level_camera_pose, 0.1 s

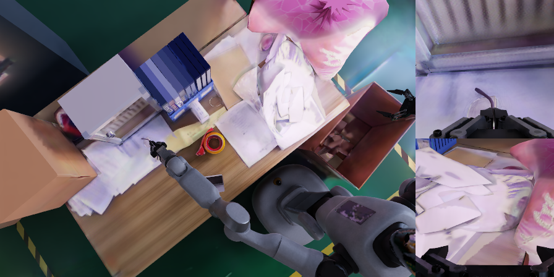R 765 1135 265, -71 58 40, 49 -1 87, 102. L -320 1356 99, -59 67 45, 71 17 68, 3. Camera 1390, -1 100 8, 100 1 0
R691784316429558540549499587102 L420839275441567545571517568003

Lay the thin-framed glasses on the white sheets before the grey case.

L420841274440567545571517568000
